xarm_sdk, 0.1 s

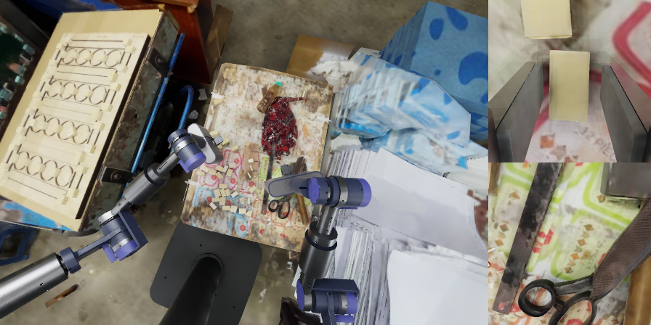R 570 -147 129, 9 7 -99, 57 -82 -1, 90. L 613 147 23, 19 -16 -97, -61 -79 1, 27. Camera 496 -23 816, 12 5 -99, 36 -93 0
right.set_servo_cartesian([569.8, -146.7, 128.9, -179.7, -6.2, 34.4])
right.set_gripper_position(849)
left.set_servo_cartesian([613.3, 146.9, 22.7, 179.5, -14.4, -37.5])
left.set_gripper_position(259)

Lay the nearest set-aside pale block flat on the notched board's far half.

right.set_servo_cartesian([569.8, -146.7, 128.9, -179.6, -6.3, 34.5])
right.set_gripper_position(850)
left.set_servo_cartesian([613.0, 147.2, 22.4, 179.5, -14.3, -37.5])
left.set_gripper_position(189)
